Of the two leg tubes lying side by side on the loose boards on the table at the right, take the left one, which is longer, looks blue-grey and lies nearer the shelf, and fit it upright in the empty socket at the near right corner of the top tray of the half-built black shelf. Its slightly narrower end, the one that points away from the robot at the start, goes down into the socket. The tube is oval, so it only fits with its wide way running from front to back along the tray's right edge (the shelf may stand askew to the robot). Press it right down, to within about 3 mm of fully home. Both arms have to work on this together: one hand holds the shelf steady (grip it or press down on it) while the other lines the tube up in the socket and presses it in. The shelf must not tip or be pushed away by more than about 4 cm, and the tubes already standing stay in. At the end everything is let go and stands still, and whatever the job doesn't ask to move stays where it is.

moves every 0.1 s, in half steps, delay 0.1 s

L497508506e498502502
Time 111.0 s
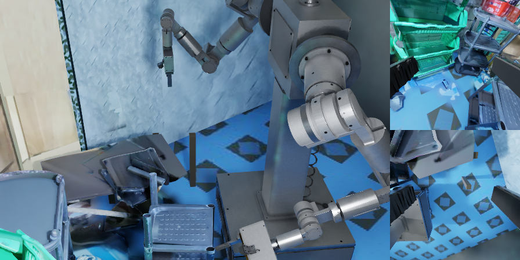C535 R466780754501600502489498599096e517763767 L518801486408537490479473594096e661743517

L492526523498504496500e490512503
L483550547497510490500e480522502
L475572570497516486500e467532505
L468588593496522483500e457540510
L464596617494528483500e446544515
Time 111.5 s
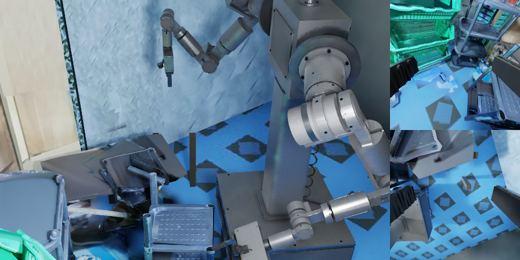C535 R466780754501600502489498599096e517763767 L514815499411545498487477596096e655748518

L461602641494534481500e436548517
L462598655492540483500e428550519
L465592667490546485500e422548518
L469586678490554485500e414546519
L475572678487558489500e409544521
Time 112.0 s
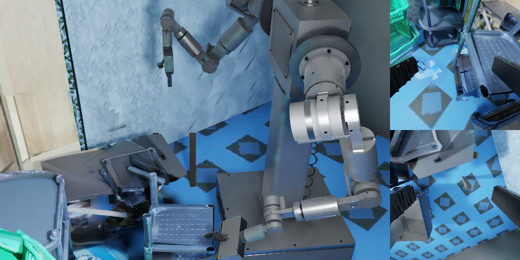C535 R466780754501600502489498599096e517763767 L506842541426561526522485596096e636761523

L482560671487560493500e409536521
L493552664488562495500e405532520
L497536644488560499500e410524519
L503530629488558501500e412520517
L505522605490554503500e420514516
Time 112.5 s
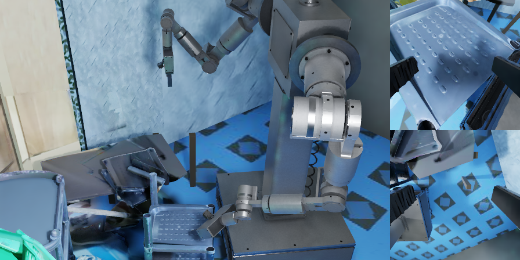C535 R466780754501600502489498599096e517763767 L505858586454570554572493570096e612770528

L507516585492550503500e428508515
L507510567493542505500e436506513
L507508547494534503500e451502509
L505506531496526502500e463502506
L500502516498514504500e479500504
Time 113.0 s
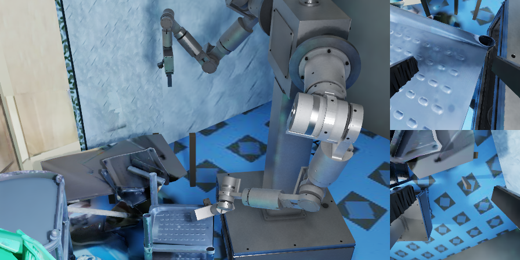C535 R466780754501600502489498599096e517763767 L508862605477574563594499535096e595772531

L500500504e496500502
hold
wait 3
R498504498e500500498
R493514489502506500500e503502490
R486528478504512498500e504506480
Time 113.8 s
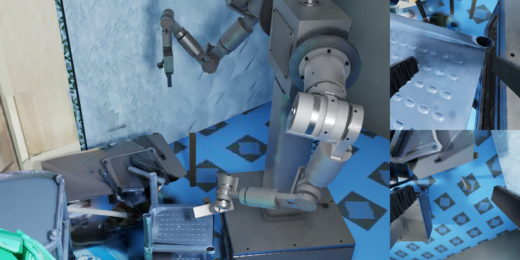C535 R466781753501600502490498600096e518763766 L508862607479574564595500531096e593772532

R479542468504516498500e505508470
R476554457506518499500e508508463
R475566447510520499500e511510455
R474576437512524501500e513510449
R477582431514524503500e516510445
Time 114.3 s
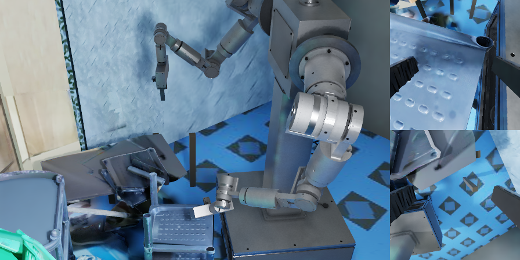C535 R459796742502600509509491599096e520765756 L508862607479574564595500531096e593772532

R480590425517522508500e518510440
R484594418517522512500e523508436
R489590410517520514500e523506432
R494588407518516518500e523502432
R496584401516510524500e527500432
